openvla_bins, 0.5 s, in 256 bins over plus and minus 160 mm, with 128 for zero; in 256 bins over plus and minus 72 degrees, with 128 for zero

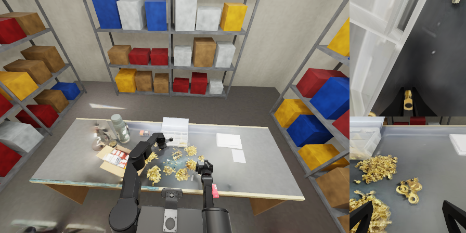R 229 376 1148, 2 -40 92, 100 3 -1, 85. L -116 292 1314, 0 69 73, 38 67 -64, 10. Camera 1156, 0 -70 -71

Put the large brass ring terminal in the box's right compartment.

77 100 110 138 86 99 91 141 103 73 136 169 104 0
